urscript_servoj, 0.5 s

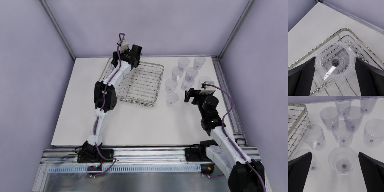R joints 8 46 20 16 4 8, 316 -263 176, 98 8 -18, 6 -99 -13, 89. L joints -25 141 134 -39 -65 -28, 574 201 171, 64 70 -31, 65 -71 -27, 69. Camera -163 16 948, 51 1 -86, -1 -100 -2
servoj([0.1480, 0.8112, 0.3547, 0.2709, 0.0703, 0.1403]) # right
rq_move(2) # right
servoj([-0.4342, 2.4690, 2.3390, -0.6885, -1.1305, -0.4811]) # left
rq_move(59) # left

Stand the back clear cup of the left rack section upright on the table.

servoj([-0.0219, 0.8786, 0.4937, 0.1364, -0.3251, 0.7576]) # right
rq_move(0) # right
servoj([-0.5670, 1.9501, 1.9066, -0.5831, -0.6803, -0.9726]) # left
rq_move(107) # left
